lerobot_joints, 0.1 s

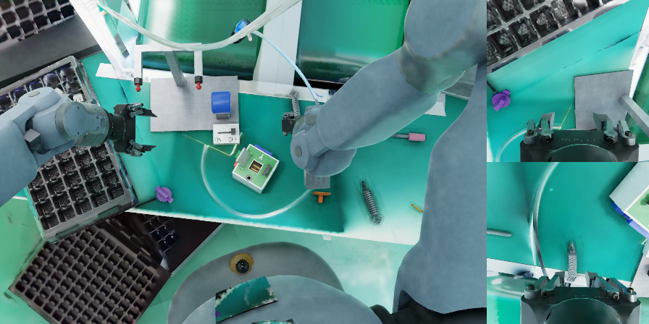R joints -124 -69 44 123 -9 -33 -24, 401 -227 67, 43 -11 -89, 27 96 1, 30. L joints 138 52 -77 -95 139 -6 -34, 460 75 90, 3 -43 -90, 92 -34 19, 60. Camera 154 -17 1129, 17 -6 -98, -33 -94 0
{"right_j1.pos": -124.4, "right_j2.pos": -69.5, "right_j3.pos": 44.2, "right_j4.pos": 122.9, "right_j5.pos": -8.7, "right_j6.pos": -33.4, "right_j7.pos": -23.7, "right_grip.pos": 29, "left_j1.pos": 138.5, "left_j2.pos": 51.8, "left_j3.pos": -77.2, "left_j4.pos": -94.6, "left_j5.pos": 139.3, "left_j6.pos": -5.6, "left_j7.pos": -34.2, "left_grip.pos": 58}

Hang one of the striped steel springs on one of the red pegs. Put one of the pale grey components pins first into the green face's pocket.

{"right_j1.pos": -126.1, "right_j2.pos": -69.3, "right_j3.pos": 43.9, "right_j4.pos": 122.0, "right_j5.pos": -11.3, "right_j6.pos": -34.5, "right_j7.pos": -24.4, "right_grip.pos": 30, "left_j1.pos": 138.0, "left_j2.pos": 50.0, "left_j3.pos": -76.4, "left_j4.pos": -92.7, "left_j5.pos": 138.9, "left_j6.pos": -6.7, "left_j7.pos": -34.0, "left_grip.pos": 48}
